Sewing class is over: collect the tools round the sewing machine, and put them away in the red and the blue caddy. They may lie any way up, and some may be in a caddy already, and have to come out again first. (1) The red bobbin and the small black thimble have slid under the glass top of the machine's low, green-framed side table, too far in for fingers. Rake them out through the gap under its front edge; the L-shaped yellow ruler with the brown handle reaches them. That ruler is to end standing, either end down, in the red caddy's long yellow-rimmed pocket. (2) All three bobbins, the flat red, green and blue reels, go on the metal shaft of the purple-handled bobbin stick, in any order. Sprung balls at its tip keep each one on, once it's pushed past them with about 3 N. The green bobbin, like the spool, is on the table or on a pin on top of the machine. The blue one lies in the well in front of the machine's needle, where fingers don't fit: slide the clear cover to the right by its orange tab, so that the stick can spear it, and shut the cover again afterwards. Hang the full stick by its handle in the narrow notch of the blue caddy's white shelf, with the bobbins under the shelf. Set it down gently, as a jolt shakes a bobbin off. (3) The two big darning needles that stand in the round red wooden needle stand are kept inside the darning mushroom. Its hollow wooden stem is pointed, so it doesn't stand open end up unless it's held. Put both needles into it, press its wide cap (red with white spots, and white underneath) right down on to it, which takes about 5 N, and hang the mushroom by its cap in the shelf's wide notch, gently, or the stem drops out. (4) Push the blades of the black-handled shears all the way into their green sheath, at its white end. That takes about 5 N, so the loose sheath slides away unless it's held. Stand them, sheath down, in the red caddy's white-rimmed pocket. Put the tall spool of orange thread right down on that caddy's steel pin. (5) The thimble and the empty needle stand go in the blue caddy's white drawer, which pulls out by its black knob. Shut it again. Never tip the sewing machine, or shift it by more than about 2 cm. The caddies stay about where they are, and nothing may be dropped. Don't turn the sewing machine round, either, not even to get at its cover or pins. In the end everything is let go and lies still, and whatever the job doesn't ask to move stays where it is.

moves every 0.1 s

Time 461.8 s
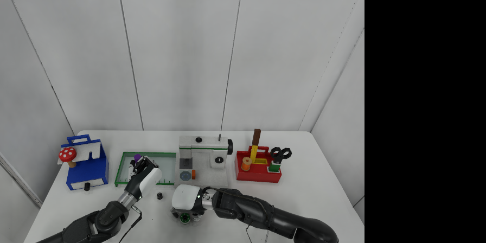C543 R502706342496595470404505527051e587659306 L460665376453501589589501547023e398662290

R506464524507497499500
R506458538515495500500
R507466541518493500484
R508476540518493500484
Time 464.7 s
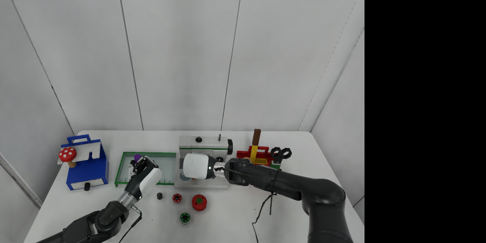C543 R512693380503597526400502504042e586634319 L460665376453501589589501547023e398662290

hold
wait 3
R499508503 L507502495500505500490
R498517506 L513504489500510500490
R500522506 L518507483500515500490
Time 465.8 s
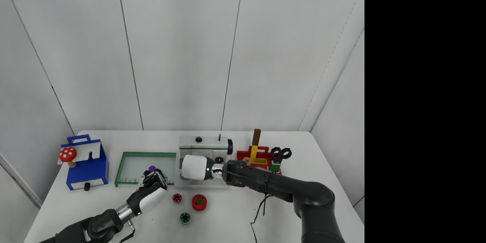C543 R511698383501596527400500504013e583637319 L475668364489501599599500511023e393660287

R519503498e510490499 L520507482500517500490
R526503497 L521507481500518500490e501506495
R527503497 L521508481500518500490e503509495
R525504497 L521509482499517499490
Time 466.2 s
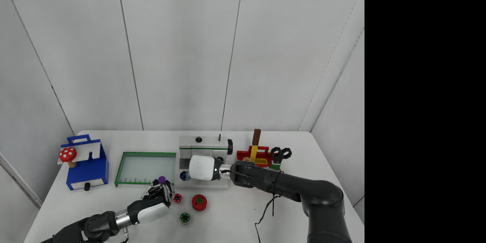C543 R518698383501596527400500504013e587635318 L483672356516501599599502484023e393660286

R523503498 L524509481499518499490
R519503498 L526506481500518499490
R514503499 L525505482500517499490e514514502
R509503499e502494500 L516502491500511499490e513517496
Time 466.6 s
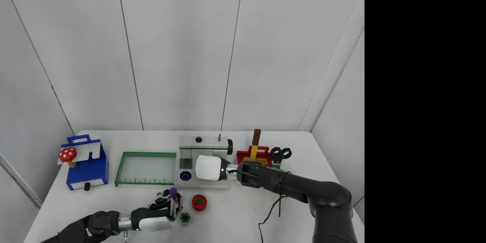C543 R523698382501596527400500504013e590634317 L492674347540501592592502460023e395662287

R506503499e500493502 L514502493500508498490
R505504498 L514505491499509499490
R504503498 L514505490499509500490
R504504498 L512501493500507499490e512513499
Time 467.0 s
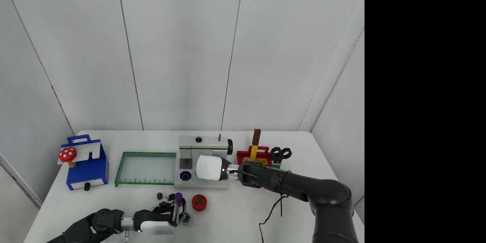C543 R524698382501596527400499504013e589632317 L497676343550502586586502450023e399665288

R505505498 L508499497500504499490e512515495
R504504498 L507500498500503498490
R502502499 L507503496499504499490
L507502496499504500490
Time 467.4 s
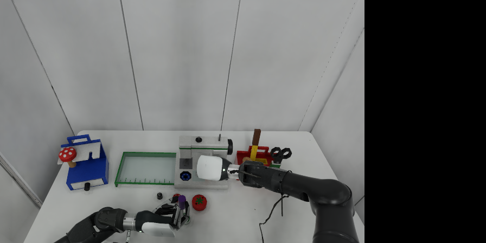C543 R524698382501596527400500504013e590632317 L499677342555502583583502445023e402669287

L507501496500504499490e509509498
Re497494503 L507500497500504499490e511511497
Re497494503 L507500498499503499490
L505501499
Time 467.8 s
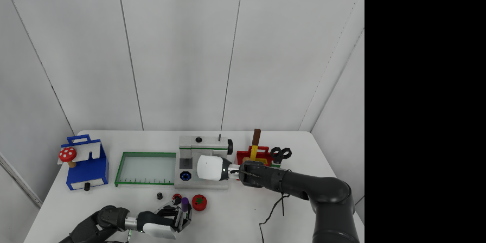C543 R525698382501596527400500504013e589631318 L501677340560501580580501440023e404671287

L502499501
hold
hold
hold
hold
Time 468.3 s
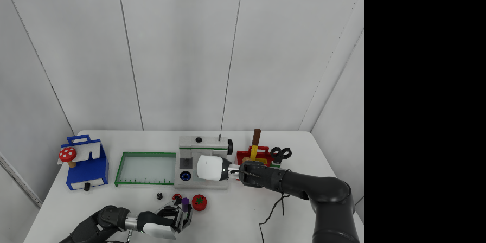C543 R525698382501596527400500504013e589630318 L502677340560502580580501440023e404671287

R500501500500500500529 L501503503
R500501500500500500529 L501507504501500501490
R500500500500500500514 L500510504
R500499501500501500505 L500510502
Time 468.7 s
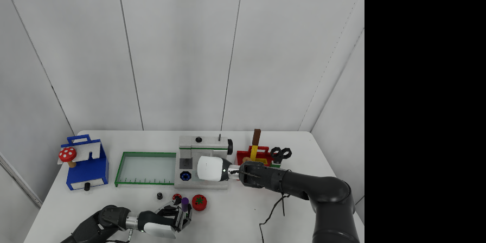C543 R525698382501596527400500504029e589630318 L501680341560502580580502440023e405671287

R500493501 L501510501
R500488501501501500500 L501509499
R498485501 L501509499
R498487502 L500509499e505507495
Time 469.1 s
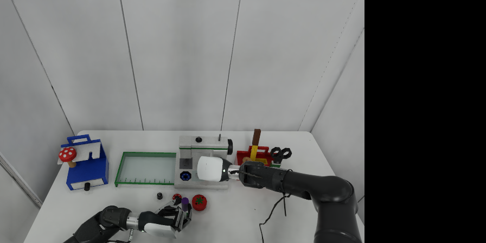C543 R525697381503597526400502504029e590629318 L502681342560499580580502440023e407673287

R498487502 L500507499e504506495
R499488500 L500507499
R499487500 L500507498
R498486501 L500507498
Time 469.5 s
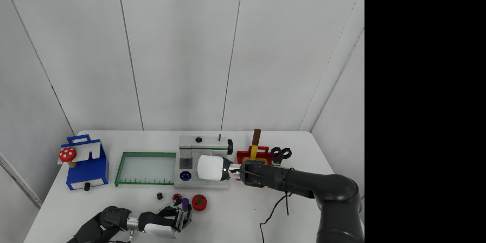C543 R525695380503597526400502504029e591627317 L502682342560500580580502440023e407674286

R498487502 L499505499
R498489502 L500502499
R498492502
R498494502
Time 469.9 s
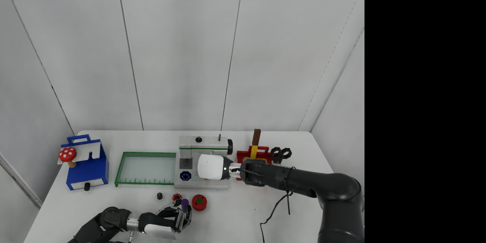C543 R525693380503597526400502504029e592626317 L501683342560501580580502440023e407674286

R498494503
R498494503
R499495503
R499497502
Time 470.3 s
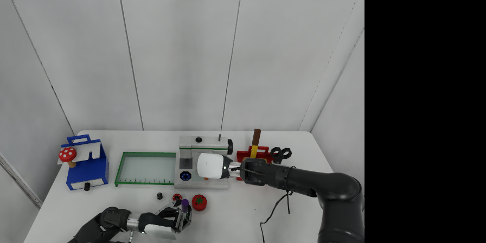C543 R525692380502596526400501504029e592626317 L501683342560501580580502440023e407674286

hold
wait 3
L500505500
L500510500
L500508500
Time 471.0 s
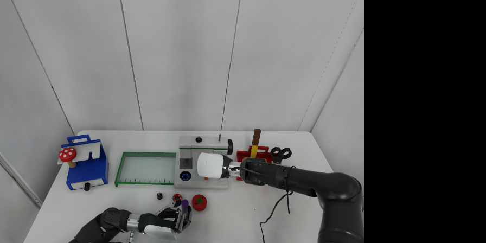C543 R525692380502596526400501504029e592625317 L501684342560500580580502440023e408674286

L501506500
L499499501
L498492503
L498484503
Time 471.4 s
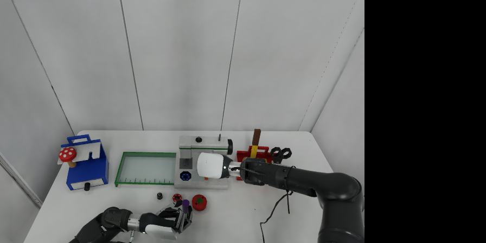C543 R525692380502596526400501504029e592625317 L502683342560502580580502440023e408674286

L499478502
L492479507501497499490
L484483514501494499490
L484490524501494500490
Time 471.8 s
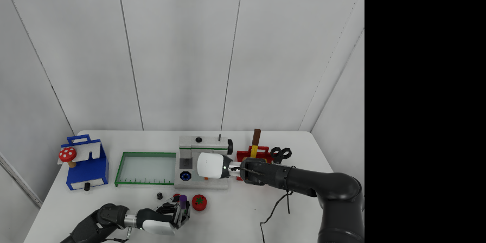C543 R525692380502596526400501504029e592625317 L499678344557502582582502443023e405672287

L488494527501496500490
L492495527
L495493523
L497492515
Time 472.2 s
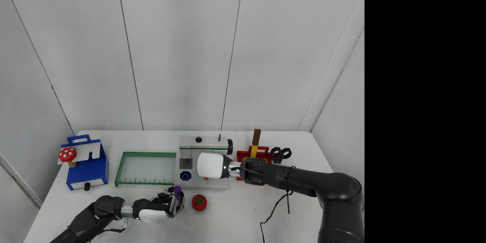C543 R525692380502596526400501504029e592625317 L495679353554504584584503446023e405670290

L500492512
L500493512501499498490
L500494513
L500494511
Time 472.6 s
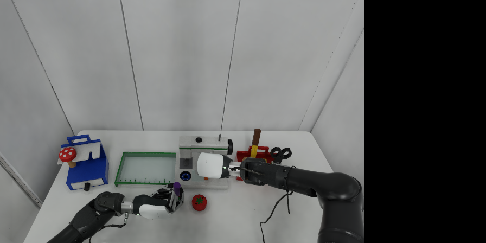C543 R525692380502596526400501504029e592625317 L495679356554504584584503446023e407669292

L501494510
L501493510
L500492510
L500492508
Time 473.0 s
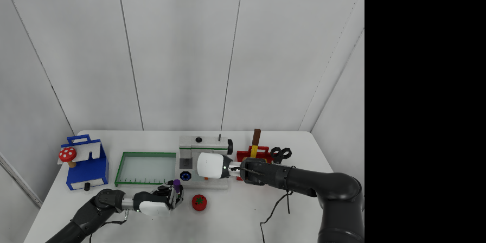C543 R525692380502596526400501504029e592625317 L494679359554504584584503446023e408669294

L501493505
L501493503
L501494502
L501494502
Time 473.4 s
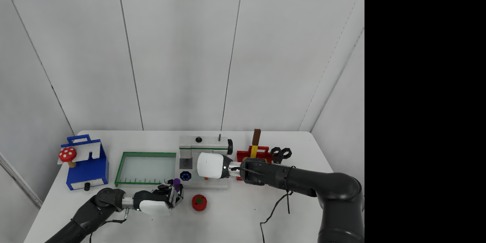C543 R525692380502596526400501504030e592625317 L494679359554503584584503446023e408668294

L501494502
L500495502
L500497501
hold
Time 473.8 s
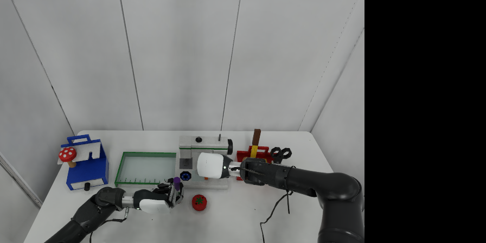C543 R525692380502596526400501504030e592625317 L495677360554502584584502446023e409668295

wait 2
L499504502500500499490
L499508504
L499511504
L500510503
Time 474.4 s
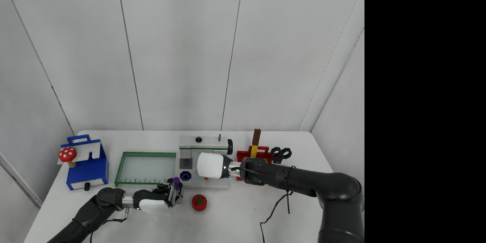C543 R525692380502596526400501504030e592625317 L494680361554501584584502446023e410669295

L501507502
L501507500
L501508499
L500510498
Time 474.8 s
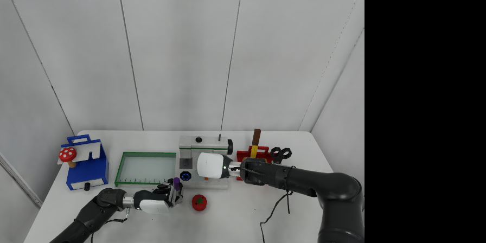C543 R525692380502596526400501504030e592625317 L494681362554500584584501446023e411670295

L500511498
L500510498
L500509498
L500507498
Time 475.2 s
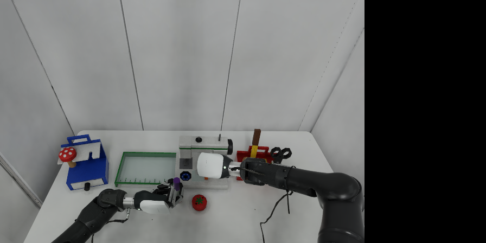C543 R525692380502596526400501504030e592625317 L494681362554499584584500446023e412670295

L499507498
L499507498
L499506498
L500503499
hold
